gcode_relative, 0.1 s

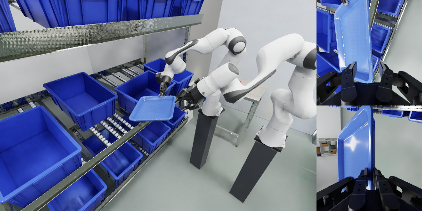R 470 -431 300, 78 38 -50, -45 -22 -87, 11. L 560 -187 376, 30 -60 -74, -33 66 -67, 45. Camera 1141 234 850, -58 -60 -56, -72 70 0

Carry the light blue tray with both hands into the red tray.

T1 G91 G1 X-0.2 Y0.8 Z-0.4 A0.0 B0.0 C0.0 S0.0
T2 G91 G1 X-1.1 Y-3.5 Z-3.0 A0.7 B0.0 C1.0 S44.6
